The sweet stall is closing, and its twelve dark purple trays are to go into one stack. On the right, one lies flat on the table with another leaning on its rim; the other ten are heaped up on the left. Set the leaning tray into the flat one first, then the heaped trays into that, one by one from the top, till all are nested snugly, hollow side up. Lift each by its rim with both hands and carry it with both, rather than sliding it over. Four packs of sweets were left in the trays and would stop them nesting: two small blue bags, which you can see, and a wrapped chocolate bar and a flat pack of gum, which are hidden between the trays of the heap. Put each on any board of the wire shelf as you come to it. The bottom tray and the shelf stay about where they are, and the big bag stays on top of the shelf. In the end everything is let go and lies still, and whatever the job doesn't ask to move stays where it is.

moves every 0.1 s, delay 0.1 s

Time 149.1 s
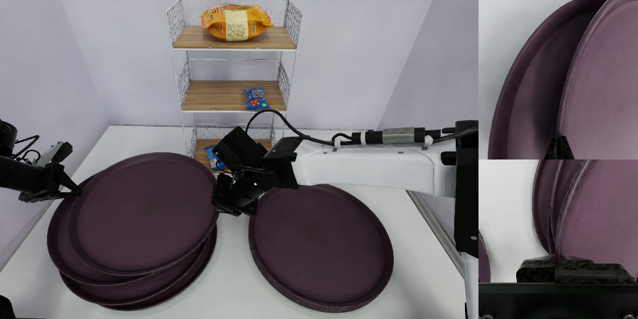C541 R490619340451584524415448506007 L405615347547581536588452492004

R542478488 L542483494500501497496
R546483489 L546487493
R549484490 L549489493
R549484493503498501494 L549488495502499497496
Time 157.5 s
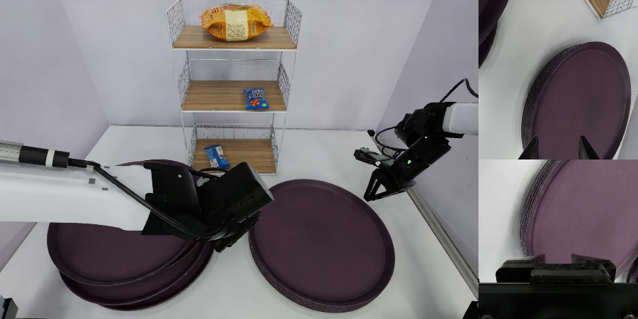C541 R583622351452587490425453454033 L502611326532578554571442541033

R458493519502514508500 L472519472480517502500
R457491521503515509500 L474514472481518500500
R455492522503515510500 L474514470480519499500
R447492521504515511500 L466516472479519499500
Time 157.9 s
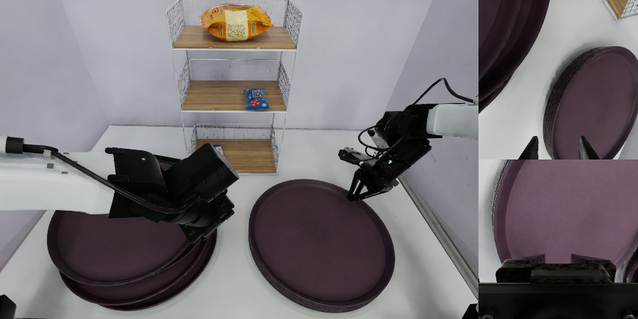C541 R573622351452587491423454456033 L491610327535583544573446543033

R452492520503513511500 L473515473481517499500
R451490521503514511500 L474514471482518498500
R451489523503515512500 L475515470481519498500
R444489522504515512500 L467518472480519498500
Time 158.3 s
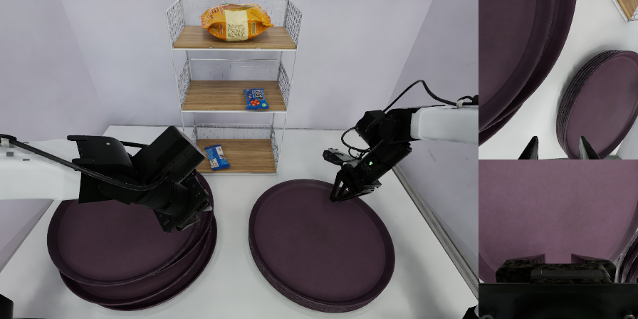C541 R561622350452587493423454457033 L481609329538585536573448544033

R451489520503513512500 L474516472482518498500
R451489520503513511500 L476515469483519497500
R451489522503514511500 L477515468482520496500
R444489522503514511500 L470516471482519496500
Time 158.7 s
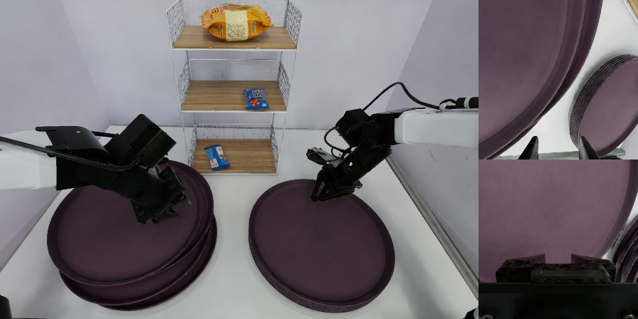C541 R550621350450586496423453458033 L469609331540587529575451545033

R450489521503512511500 L478515471483517496500
R450489524503513511500 L480514468485517495496
R450490527503514511500 L480514467486518495500
R442489529503514511500 L472514470486516494500
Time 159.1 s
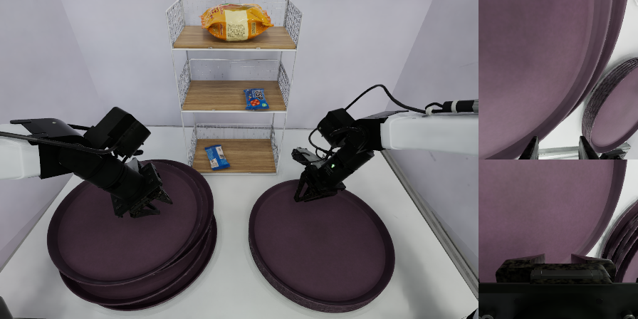C541 R539621349448585499423452458033 L458610333541589523577454544031

R447490527503512511500 L480513471487515494500
R445489528503512511505 L483512470489515494500
R446489528502513511505 L483512469490516494500
R438487528503513512500 L476512471491514493500
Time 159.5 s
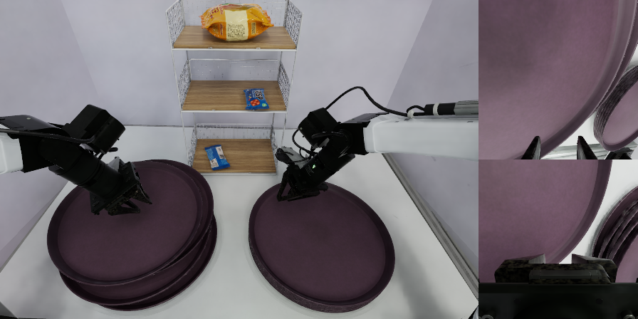C541 R528620349447585502422453459036 L447610334540590520578456543030

R445488525502512512500 L484511472491513493500
R445488524502512512500 L485511470492513493500
R444488525501512512500 L485511470493514492500
R438486526502512512500 L478511472494512492500
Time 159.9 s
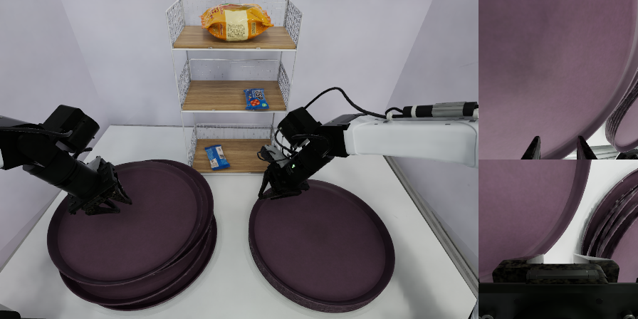C541 R516620350447584505421453460037 L435611334537590521580457542030

R435486523502511512500 L475509472496511492500
R437487521501511512500 L477508472497512492500
R445487521500511512500 L484508473497513491500
R448488521500512512500 L485508474498513491500
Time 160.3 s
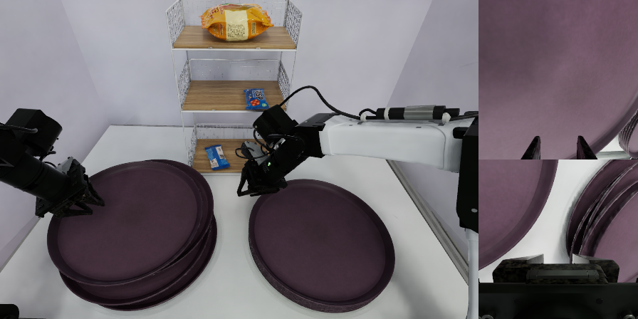C541 R503618351446584508422453459037 L419611333533591524581459542030

R450490519499511512500 L486509475499513491500
R456491517499510512500 L495509476499512489500
R457491516498510511500 L496508478500512489500
R459492515498510511500 L497507480502512488500
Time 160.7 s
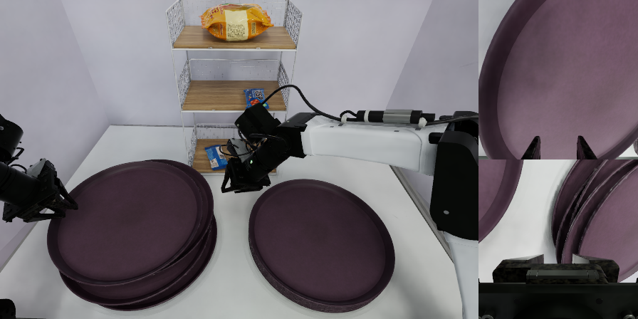C541 R493617353445582511421453460037 L406612330529592527583462541030

R456490517498510511500 L495507482502511488500
R457492514498509511500 L497507484503510488500
R458493512497509511500 L505506486504511488500
R460495511497509511500 L509506488505511487500
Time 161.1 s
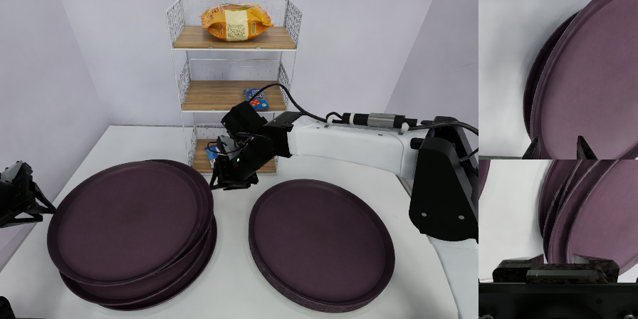C541 R486616354444581514422452460037 L395612328526592530584463540030

R463498512497509511500 L511507490505510487500
R465501513497509511500 L512506491506509487500
R471507512497509510500 L516509493507509487500
R475511513497508511500 L520512495508509487500
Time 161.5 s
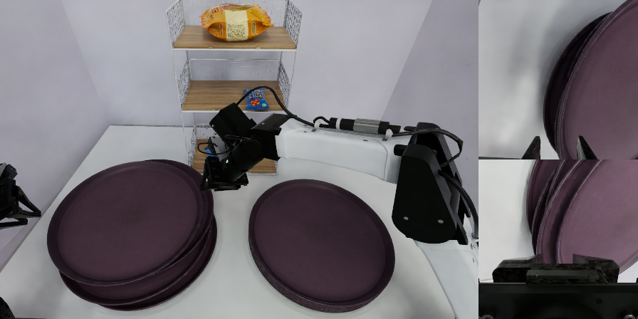C541 R480617354443581515421452461037 L388612326524591533585464538030

R478507513497508511500 L524511498507509487500
R478507513498507512500 L526511502507508487500
R480511512497507511500 L527510504507508487500
R480515511497507511500 L527512504506507486500
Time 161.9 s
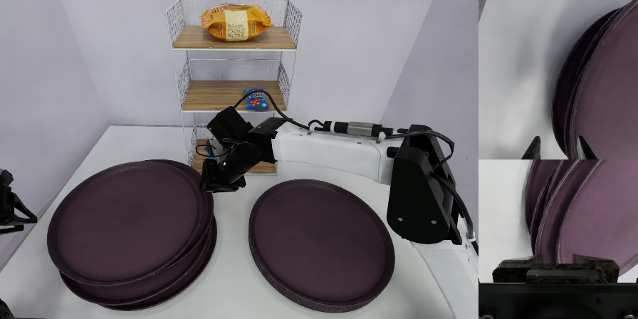C541 R479619354443581516421452461037 L387615324523591534586464537030

R481515511496507510500 L528512503506507486500
R480512511496507511500 L527509504506507486500
R479511510496507511500 L527510503505507486500
R479511509497507511500 L527510503505507486500
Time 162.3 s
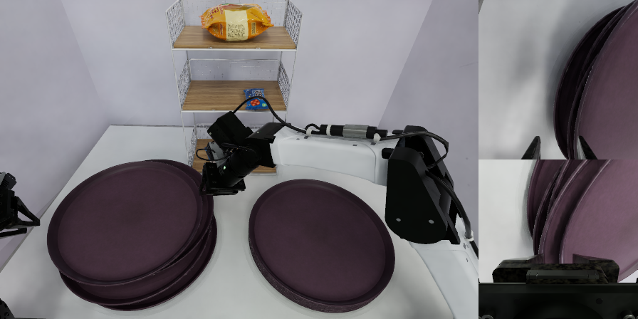C541 R479622354443581516421452461037 L387617324523591535586464536030

R479511509497507510500 L527511503504507485500
R480510509497507510500 L527510502504507485500
R479508509496507510500 L527508502504507485500
R480506509496507511500 L528507501504507485500
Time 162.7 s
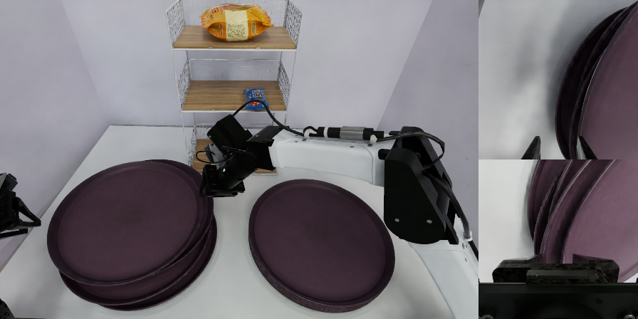C541 R479624354443581516421452461037 L386618325523591536587464535030

R480505508496507511500 L529507501503507485500
R480505509496507510500 L529506501503507485500
R481506508496507510500 L527504501503506486500
R483505508496506509500 L522499504504505488500
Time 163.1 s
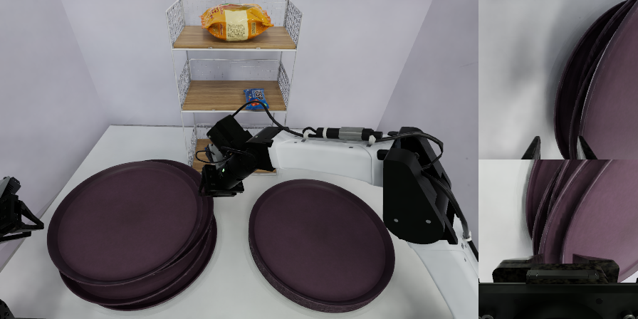C541 R478624355442580516421451462037 L388621324526590535586462534030

R487502507497506508500 L518495506505504490500
R492499507498505506500 L514494506505503492500
R496496506498504504500 L510495505504502494500
R498496505499503502500 L507496503503501496500
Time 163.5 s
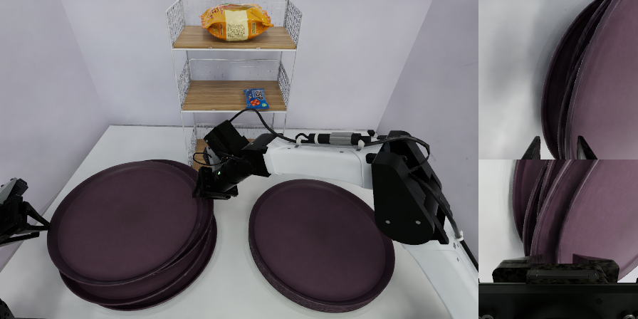C541 R474626356438577516423446466037 L392621324533587536584455531030

R499495503 L504498502
R499495502
R499495502
R500495502
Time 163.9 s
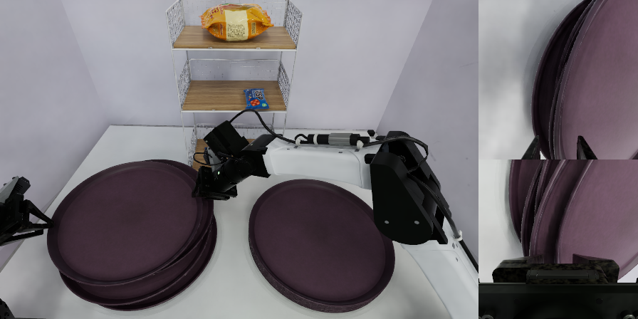C541 R474626356438577517423444469037 L393620325537585538583452529030

R499495502
R499495501
R499495501
R500496500
R501498500
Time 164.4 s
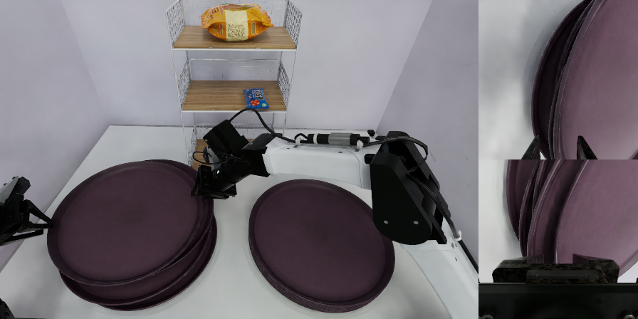C541 R473626356438576517423444469037 L393620325537585538583452529030

hold
R501498500
hold
R501498500
R501498500
R499500500501499501481 L500503500499499500489
R497502500502499501481 L501505500499499500489
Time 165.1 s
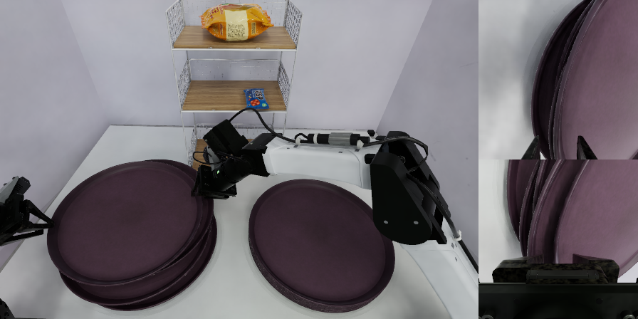C541 R474626356438577517423444469035 L393620325537585538583452529028

R496504500502499501487 L502507501499499500492
R496504500502499501494 L502505501500499501494
R497504501502500501495 L500503502500499501494
R498504501 L499501502
